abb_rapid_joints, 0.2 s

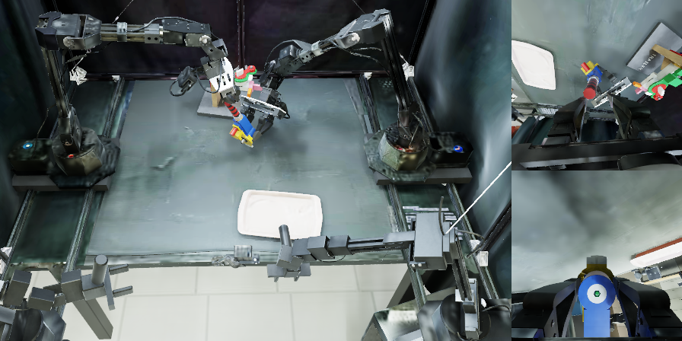R joints -31 27 14 59 65 70, 69 -23 72, -67 40 -63, -64 -74 20, 39. L joints 8 7 1 1 66 175, 64 19 213, 3 -28 -96, 98 21 -3, 39. Camera -883 -16 1017, 65 -2 -76, -2 -100 0
T_ROB_R: MoveAbsJ [-31.3,27.2,14.2,59.5,64.5,70.2], vmax, fine, tool0;
T_ROB_R: g_MoveTo 38.6;
T_ROB_L: MoveAbsJ [7.6,6.9,0.6,0.7,65.9,174.8], vmax, fine, tool0;
T_ROB_L: g_MoveTo 38.8;

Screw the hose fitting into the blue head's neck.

T_ROB_R: g_MoveTo 0.0;
T_ROB_L: MoveAbsJ [7.2,5.9,-1.2,0.8,69.3,174.5], vmax, fine, tool0;
T_ROB_L: g_MoveTo 40.0;
